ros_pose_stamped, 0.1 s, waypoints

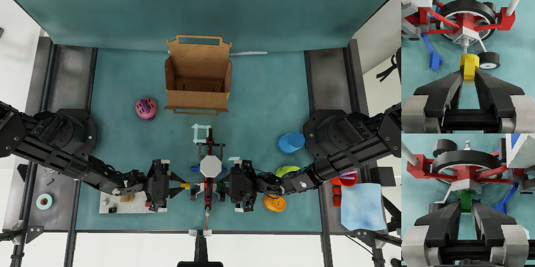R -165 -79 53, 0 67 -75, 100 -1 -1, 11. L -166 63 63, -2 -76 -65, -100 2 0, 11. Camera -152 -1 784, 21 0 -98, 0 -100 0
right_pose: {position: {x: -0.1651, y: -0.0790, z: 0.0526}, orientation: {x: -0.666, y: -0.655, z: -0.252, w: 0.252}}
right_gripper: {position: 0.0114}
left_pose: {position: {x: -0.1658, y: 0.0631, z: 0.0632}, orientation: {x: 0.634, y: -0.649, z: 0.294, w: 0.300}}
left_gripper: {position: 0.0113}

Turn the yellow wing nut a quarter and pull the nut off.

right_pose: {position: {x: -0.1651, y: -0.0790, z: 0.0526}, orientation: {x: -0.668, y: -0.655, z: -0.250, w: 0.251}}
right_gripper: {position: 0.0000}
left_pose: {position: {x: -0.1333, y: 0.0869, z: 0.0612}, orientation: {x: 0.614, y: -0.683, z: 0.275, w: 0.285}}
left_gripper: {position: 0.0000}
